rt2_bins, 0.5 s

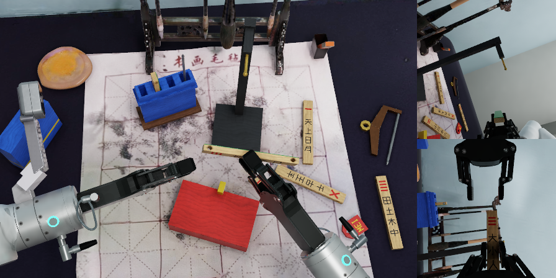R 395 -19 216, 80 55 25, -22 -11 97, 17. L 391 73 216, 31 -95 -6, -26 -14 95, 39. Camera 164 52 808, 41 -3 -91, -6 -100 0

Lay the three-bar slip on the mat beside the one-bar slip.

0 153 102 103 173 177 103 255 138 115 77 186 121 83 113
